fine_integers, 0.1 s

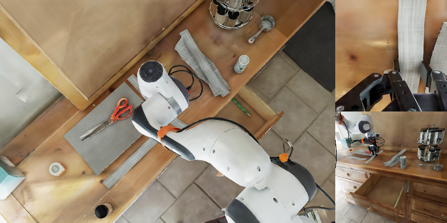R 672 218 15, 1 0 -100, -45 90 0, 32. Camera 356 275 1160, 23 -8 -97, -31 -95 0
67233,21840,1510,-7149,30435,12,3234

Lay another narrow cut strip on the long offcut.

67513,21391,5571,-7249,30463,63,0
